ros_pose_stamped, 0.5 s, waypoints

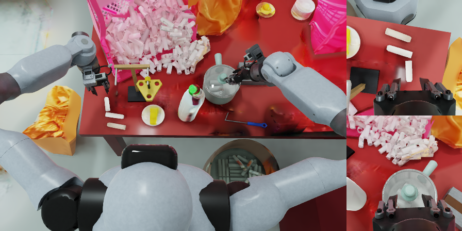R 531 -275 177, 38 32 -87, 64 -77 0, 54. L 476 256 115, -6 -1 -100, -19 98 0, 42. Camera -39 -33 1208, 36 -1 -93, 0 -100 1
right_pose: {position: {x: 0.5311, y: -0.2754, z: 0.1771}, orientation: {x: -0.908, y: -0.330, z: -0.242, w: 0.090}}
right_gripper: {position: 0.0545}
left_pose: {position: {x: 0.4760, y: 0.2564, z: 0.1146}, orientation: {x: 0.096, y: -0.995, z: 0.001, w: 0.033}}
left_gripper: {position: 0.0421}

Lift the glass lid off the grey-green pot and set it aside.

right_pose: {position: {x: 0.5342, y: -0.2809, z: 0.1770}, orientation: {x: -0.908, y: -0.331, z: -0.240, w: 0.087}}
right_gripper: {position: 0.0556}
left_pose: {position: {x: 0.4760, y: 0.2566, z: 0.1148}, orientation: {x: 0.096, y: -0.995, z: 0.001, w: 0.033}}
left_gripper: {position: 0.0416}
